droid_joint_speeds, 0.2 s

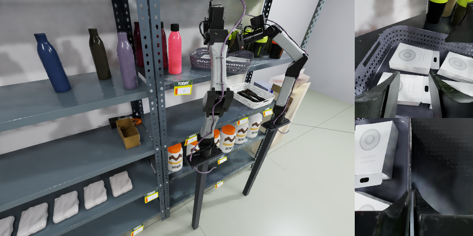R joints 27 92 126 -58 -16 8, 330 -80 436, 66 65 -38, 61 -76 -24, 4. L joints -30 71 119 -50 9 -5, 242 141 538, 79 -61 -4, -61 -79 9, 39. Camera -483 745 699, 72 -39 -58, -48 -88 0

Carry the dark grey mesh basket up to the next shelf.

[0.21, -0.02, -0.01, 0.01, 0.60, 0.25, 1.00, -0.92, -0.18, -0.13, -0.07, -0.85, 0.00, 0.55]
